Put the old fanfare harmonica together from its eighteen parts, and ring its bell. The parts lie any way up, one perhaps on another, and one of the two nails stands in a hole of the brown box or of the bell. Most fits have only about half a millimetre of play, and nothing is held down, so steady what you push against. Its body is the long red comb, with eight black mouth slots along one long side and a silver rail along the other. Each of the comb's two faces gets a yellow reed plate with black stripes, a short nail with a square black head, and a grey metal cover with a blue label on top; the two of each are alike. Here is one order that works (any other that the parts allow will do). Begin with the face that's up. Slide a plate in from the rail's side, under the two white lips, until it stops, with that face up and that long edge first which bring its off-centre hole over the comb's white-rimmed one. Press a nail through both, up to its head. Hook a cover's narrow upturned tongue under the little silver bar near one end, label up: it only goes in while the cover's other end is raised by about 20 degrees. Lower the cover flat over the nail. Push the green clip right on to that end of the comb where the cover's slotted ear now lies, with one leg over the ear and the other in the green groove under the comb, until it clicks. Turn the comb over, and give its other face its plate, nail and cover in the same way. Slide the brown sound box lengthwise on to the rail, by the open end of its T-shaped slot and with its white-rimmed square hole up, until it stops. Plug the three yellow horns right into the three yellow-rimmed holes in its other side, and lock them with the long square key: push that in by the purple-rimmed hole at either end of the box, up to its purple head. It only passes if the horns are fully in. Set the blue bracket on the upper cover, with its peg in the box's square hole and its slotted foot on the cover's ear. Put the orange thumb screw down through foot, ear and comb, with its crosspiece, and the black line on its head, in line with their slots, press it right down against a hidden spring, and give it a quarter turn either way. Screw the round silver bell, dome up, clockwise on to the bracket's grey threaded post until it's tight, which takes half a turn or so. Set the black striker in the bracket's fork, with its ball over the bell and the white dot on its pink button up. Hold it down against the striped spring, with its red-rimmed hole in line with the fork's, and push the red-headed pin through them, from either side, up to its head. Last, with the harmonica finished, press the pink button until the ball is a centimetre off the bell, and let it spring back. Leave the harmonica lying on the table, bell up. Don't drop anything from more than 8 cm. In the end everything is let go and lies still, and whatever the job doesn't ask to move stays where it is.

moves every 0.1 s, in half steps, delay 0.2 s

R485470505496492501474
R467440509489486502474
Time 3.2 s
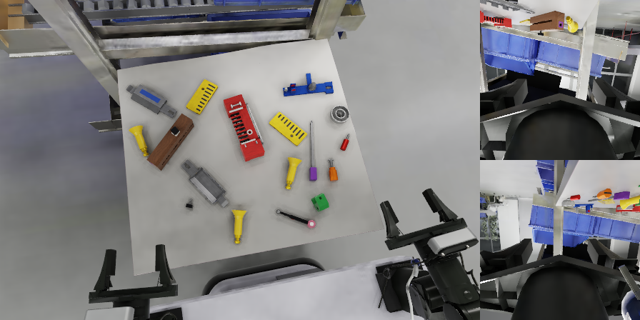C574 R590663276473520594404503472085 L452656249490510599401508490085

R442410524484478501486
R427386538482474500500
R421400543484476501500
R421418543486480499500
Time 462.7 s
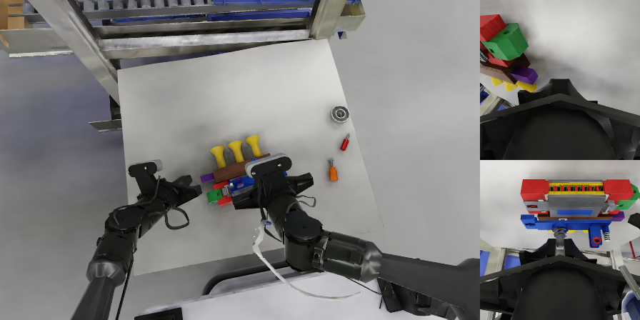C574 R513662289478572566405500469012 L471684288534574558410544496000

L530484484501506486500
L530482484501506486500
L528482485501506486500
L522484490501506488500
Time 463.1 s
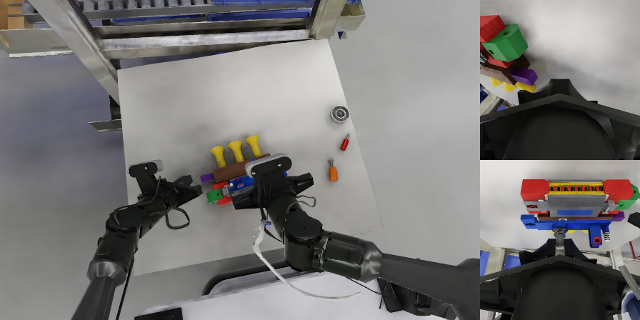C574 R513662289478572566405500469012 L471684288535573558411546495000

L516490493502504492500
L507494497
hold
hold
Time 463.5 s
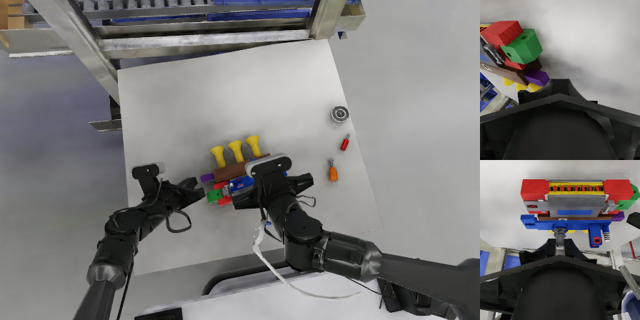C574 R513662289478572566405500469012 L474682287540571558413550498000

L506506499
L512510501498500500500
L514514501
L512518503496500501500
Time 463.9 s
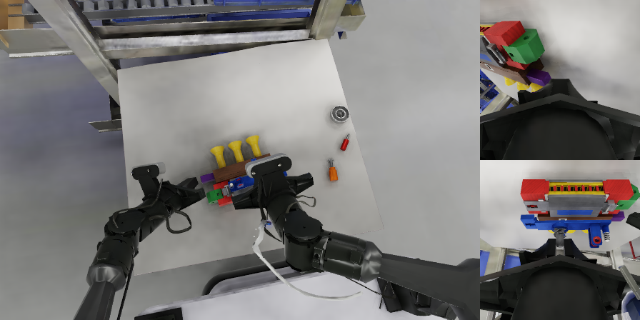C574 R513662289478572566405500469012 L475682286541571558414551499000

L509514506497498503500
L510506510
L509504508
L509502506
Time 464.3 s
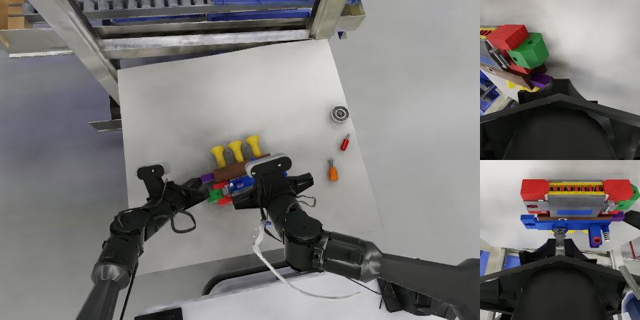C574 R513662289478572566405500469012 L477683287539571558413550498000

L507502506
L507502506
L507502506
L507502506
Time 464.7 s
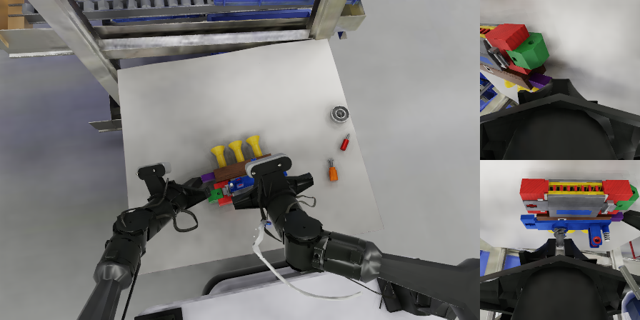C574 R513662289478572566405500469012 L477683287539572558413550496000

L505502505
L503500503
hold
hold
hold
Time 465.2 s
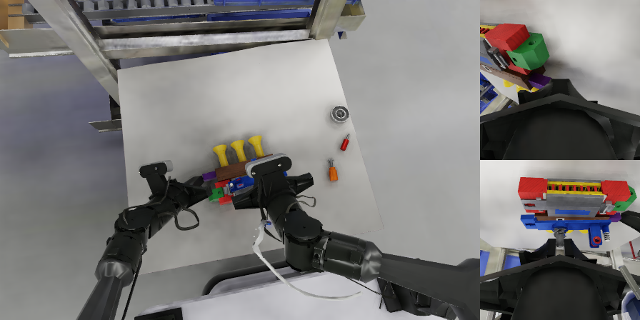C574 R513662289478572566405500469012 L478683288539572558413550497000

R502504502500506500490
R501510504500512500490
R501514504500510500490
R498520502498506500490
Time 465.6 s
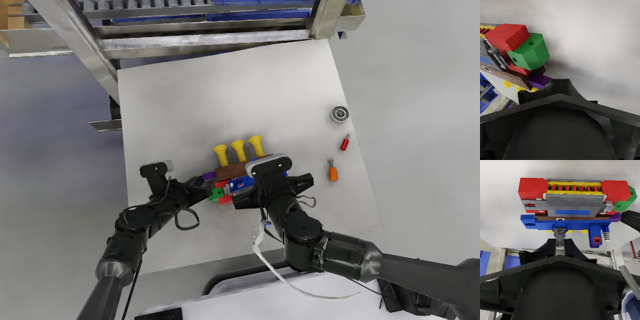C574 R514662289480572567404500471012 L478683288539572558413550497000

R496522499
R498526498
R498524498
R498520500
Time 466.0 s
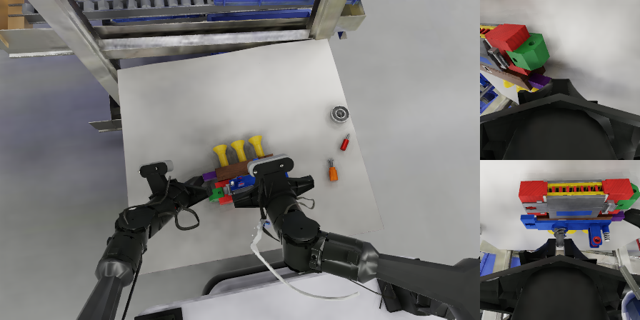C574 R515664289481572567403499474012 L478683288539572558413550497000

R496516499
R496514499
R496514499
R496512501
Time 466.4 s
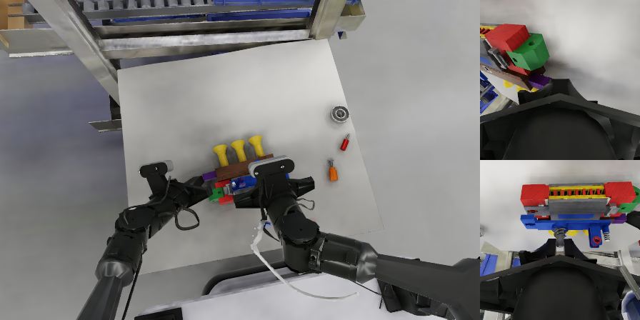C574 R515665289482572567403499475012 L478683288539572558413550497000

R496506499
R496502499
hold
hold
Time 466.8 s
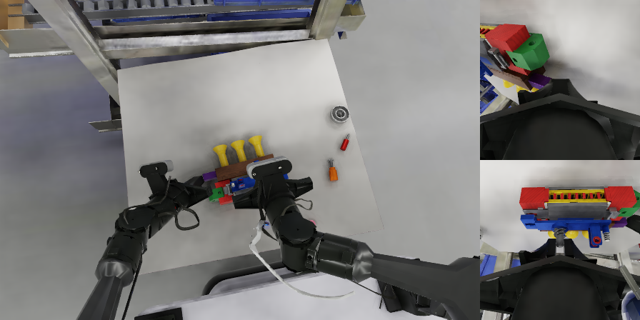C574 R515666289482572567403500474012 L478683288539572557413550497000

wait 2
R498500500498504500490
R497500497496506499490
R498504498498504500490
R501508496
R504510499
R506510499
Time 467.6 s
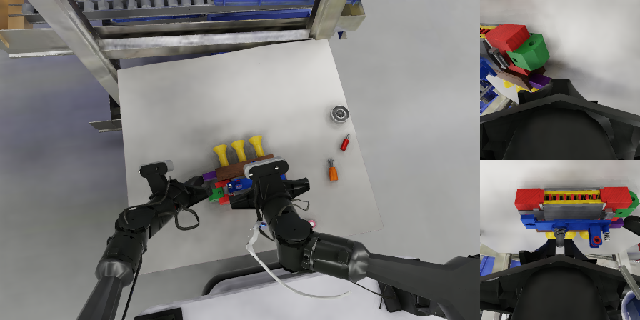C574 R513667288482573566403499474012 L478683288539572557413550497000

R506508501
R508506502
R506506499
R506506499
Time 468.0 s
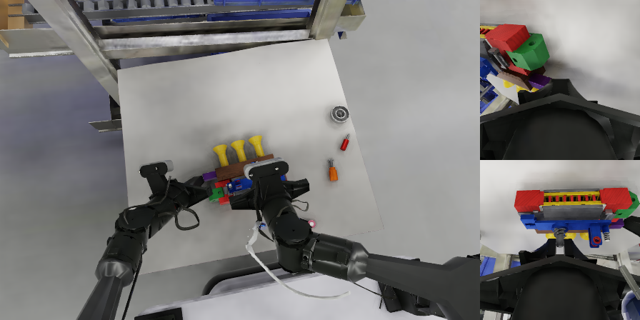C574 R513667288482573567403499475012 L478683288539572557413550497000

R508506500
R506506501
R506506499
R504506499
R502506498
R502504498
R502504498
R502504498
R502504498
R500504498
R500504498
R502504498
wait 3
R506500501
R509496504502500500490
R509498504
R509498504
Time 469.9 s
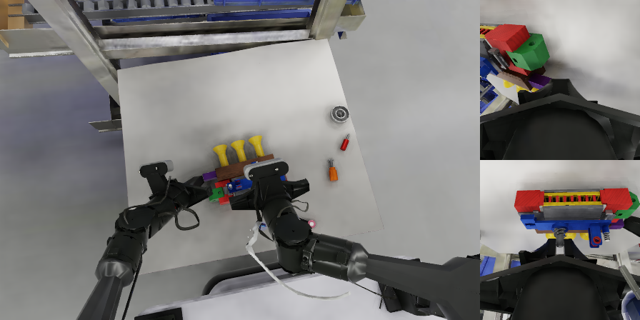C574 R513667288482572567403500474012 L478683288539572557413550497000

R507500504498502500490
R506504501
R505502503
R505502503
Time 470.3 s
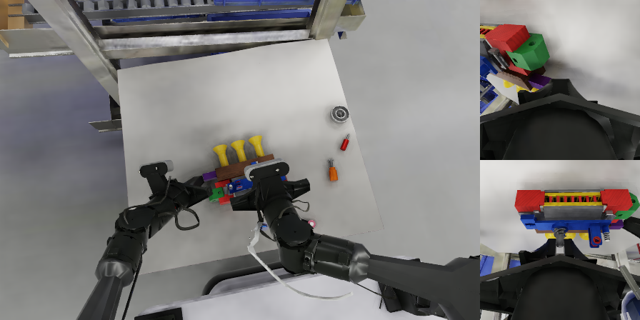C574 R513667288481572567404499474012 L478683288539572557413550497000

R507502504
R507502504
R505502503
R506502501
R506502501
R506502501
R506502501
R506502501
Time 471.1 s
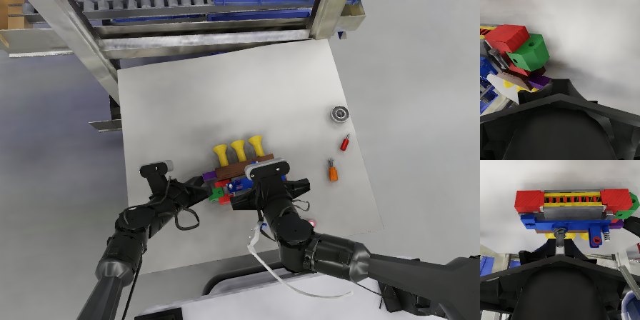C574 R513667288481572567403499474012 L478683288539572557413550497000

R506502501
R504502501
R504502501
R504500501
R504502501
R504502501
R504502501
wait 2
R504492499
R505482497
R500484498
R487480501
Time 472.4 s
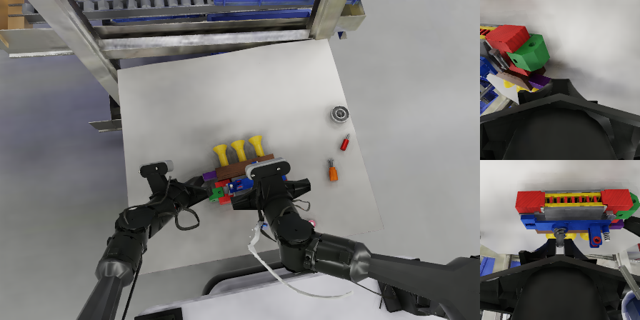C574 R515668288484573566403500476012 L478683288539572557413550497000

R485480501503496505490
R483480503505496505490
R483480503505496505490
R483480503505496505490
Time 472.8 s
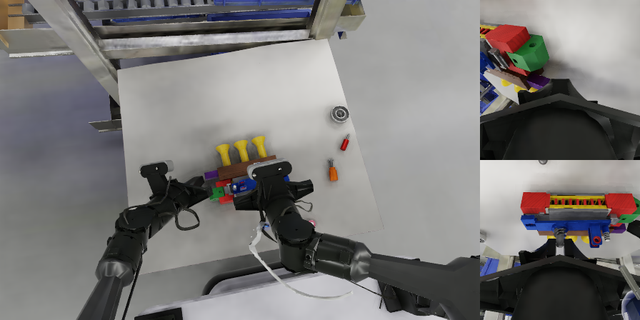C574 R516668288485574565403501476012 L478683288539572557413550497000

R483480503505496505490
R483480503505496507490
R483480503505496507490
R484482501503496505490
R484482501503496505490
R485486501503496505490
R488490499503496505490
R492494500
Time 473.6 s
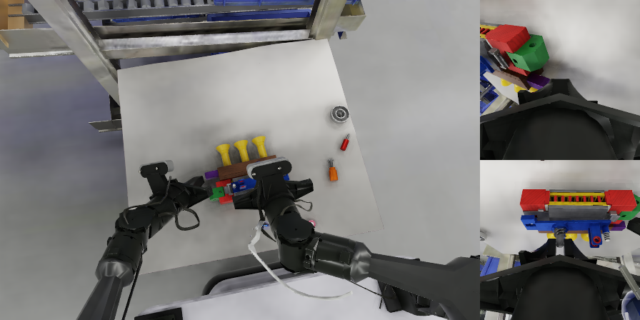C574 R515667288485574566403501476012 L478683288539572557413550497000

R492496500
R496498499
R496498499
hold
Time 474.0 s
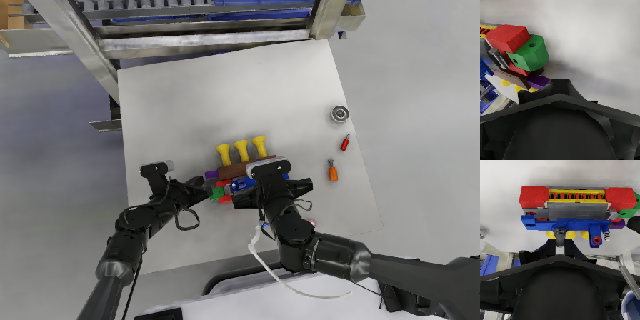C574 R515666289484573567403502476012 L478683288539572557413550497000

hold
hold
hold
hold
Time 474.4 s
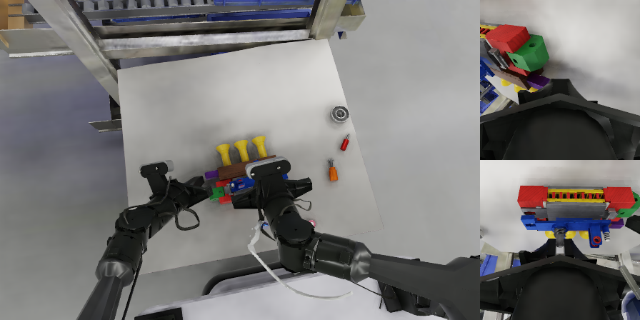C574 R514666289484573567403501475012 L478683288539572557413550497000

hold
R506502501496504499490
R509504504492508500490
R508504502492508498490
R508502500492506498490
R508502502495504497490
R509504504497504495490
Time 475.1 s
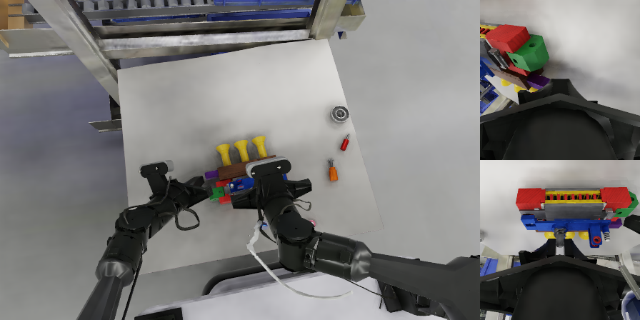C574 R514666288483574565403498476012 L478683288539572557413550497000

R507502504497504495490
R507502504
R507502504
R507504504
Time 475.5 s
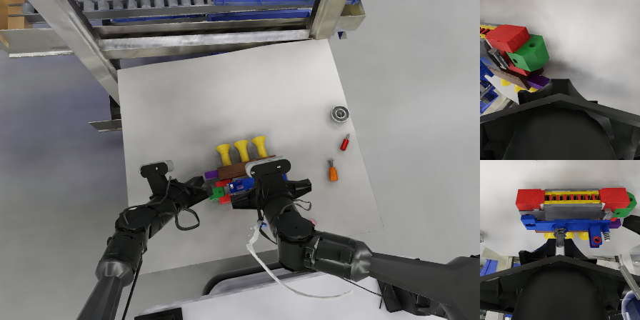C574 R514666288484575564403499477012 L478683288539572557413550497000

R503504503
R502504500
hold
hold
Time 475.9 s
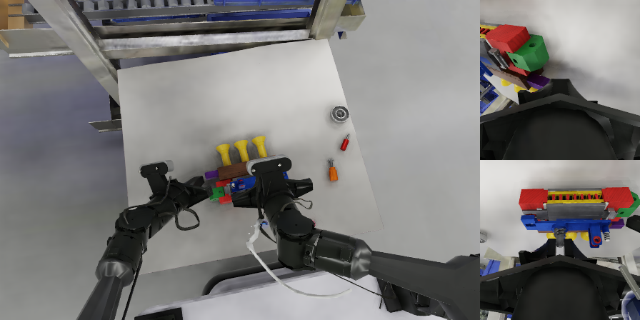C574 R515667288486576564402500478012 L478683288539572557413550497000

hold
R504502501
R507504504502500500490
R505508503
R506512501502500498490
R504510501
R502510500
R500512500
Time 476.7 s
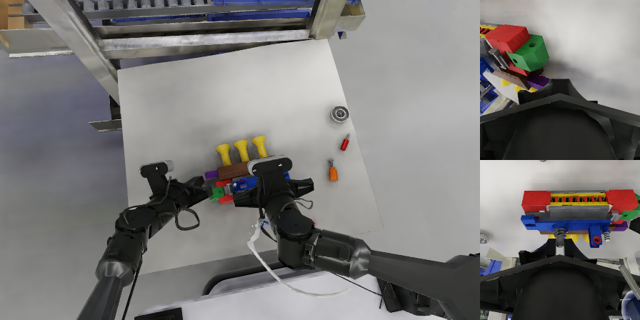C574 R516667289487575564402501479012 L478683288539572557413550497000

R500514498
R498512498
R495510497498498502490
R495510497
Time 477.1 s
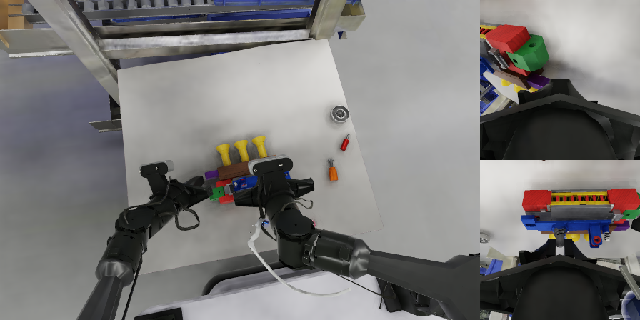C574 R516667289487575565402501479012 L478683288539572557413550497000

R495510497
R497510497
R495510497
R497508497
R497508497
R497508495
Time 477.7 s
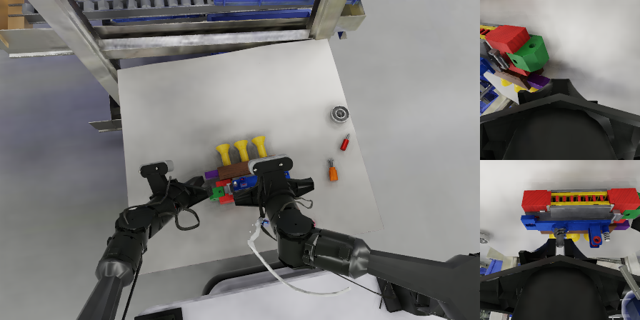C574 R516668289487575565402501479012 L478683288539572557413550497000

R499508496
R499506496
R499506496
R499506496
R498506498
R498506498
R498506498
R498506498
R498506498
R498506498
R498500498
R498494498
R497488495
R493484494
R495480495
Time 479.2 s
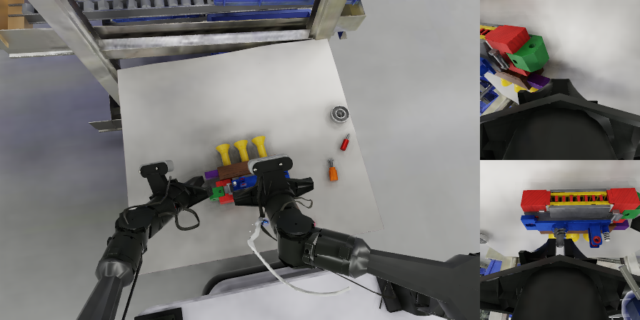C574 R516668289486575565402501478012 L478683288539572557413550497000

R497478497
R500476502
R501474504
R501478504
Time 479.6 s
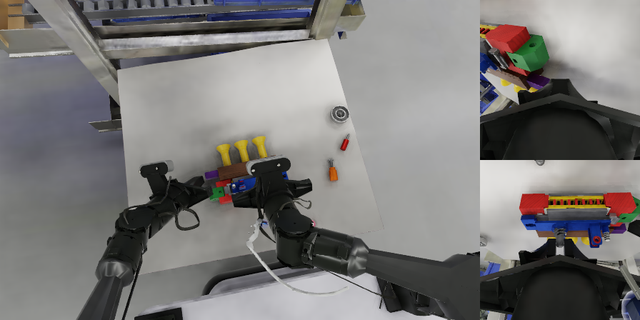C574 R515669288486577563402501478012 L478683288539572557413550497000

R501480506
R501482506
R501486506
R501486504
R501484504
R501482504
R501482506
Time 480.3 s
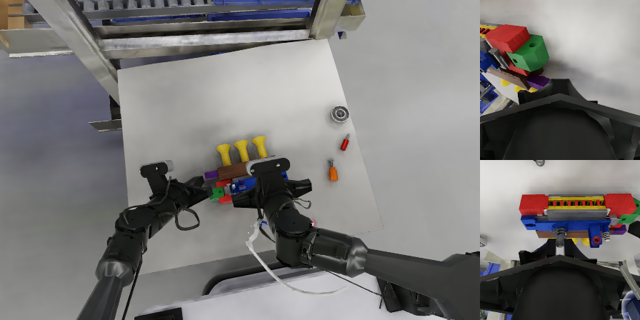C574 R515669288487577562402501478012 L478683288539572557413550497000

R501482506
R501482504
R501482504
R501482504
R501484504
R499484504
R499486504
R500490502
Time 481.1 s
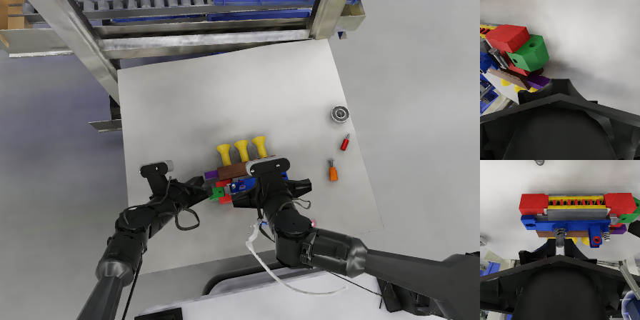C574 R515668288487576563402501478012 L478683288539572557413550497000

R500494502
R500496500
hold
hold
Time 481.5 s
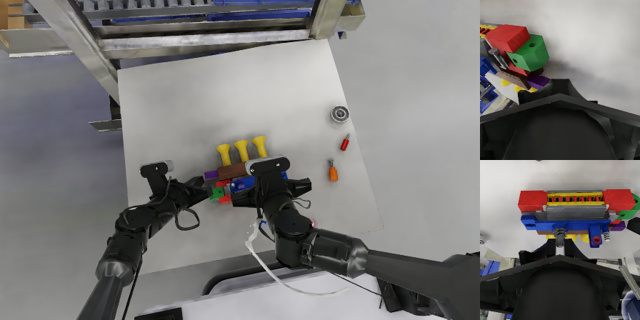C574 R515667288486576564402500478012 L478683288539572557413550497000

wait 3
R502502500
R504502499
R504502499
R504502499
R504504499
R504506499
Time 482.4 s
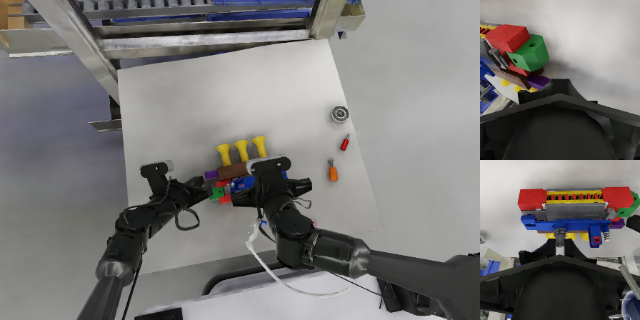C574 R515667288485576564402499478012 L478683288539572557413550497000

R504506499
R502504498
hold
hold
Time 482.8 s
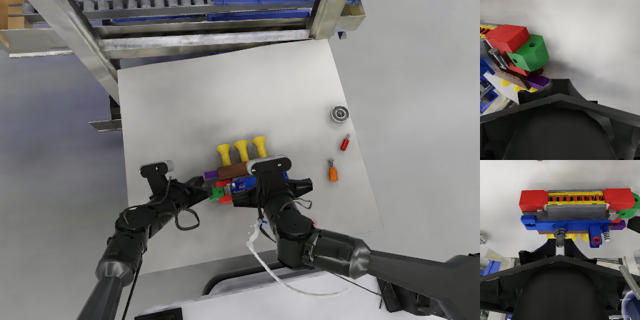C574 R515667288486576564402500478012 L478683288539572557413550497000

hold
R500502500
R500504502
R500506500
R500506500
R500506500
R498508500
R498508500
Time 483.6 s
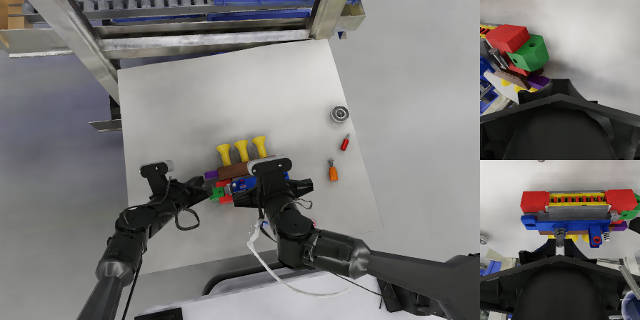C574 R516668288486576564402500479012 L478683288539572557413550497000

R498508500
R498506500
R498508500
R498508500
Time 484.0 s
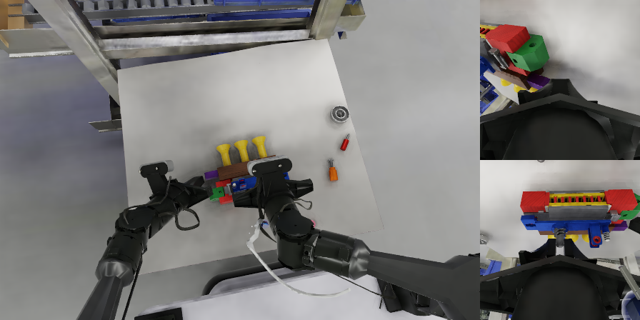C574 R515668288486575564402500479012 L478683288539572557413550497000

R498506500
R498506500
R498506500
R498506500
R498504500
R498504500
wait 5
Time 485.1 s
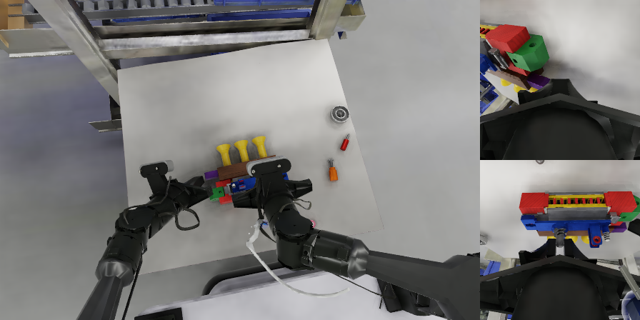C574 R515669288486576564402501478012 L478683288539572557413550497000

R500502500
R500504500
R500506500
R500508500
R500506500
R500506500
R500506500
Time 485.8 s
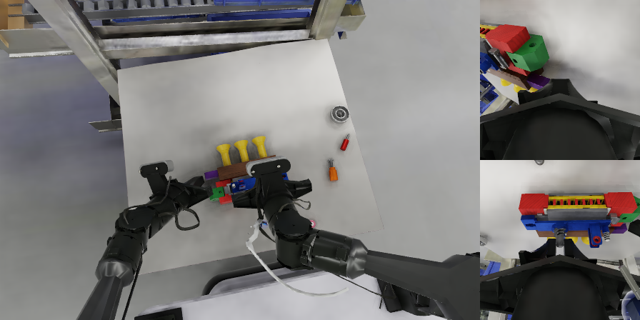C574 R515669288486576564402501478012 L478683288539572557413550497000

R502506500
R500506500
R500504500
hold
hold
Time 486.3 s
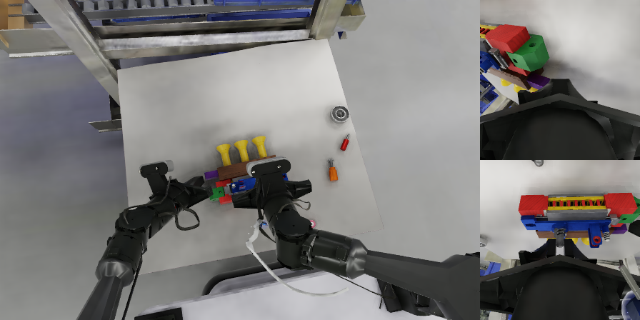C574 R515669288486576564402500479012 L478683288539572557413550497000

R500500500500498498520
R500498500500500500520
R500498500500500500515
R502496500
R502496500
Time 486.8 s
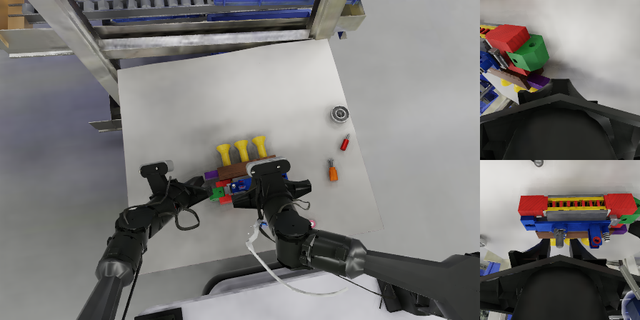C574 R515670288486576564402500478030 L478683288539572557413550497000

R502496500
R502496500
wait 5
R503488497500500500491 L485476493502500500500
R502480492500500500491 L468452485
R502472490500500500495 L460436469503502507500
R501466486 L458434456500502510500
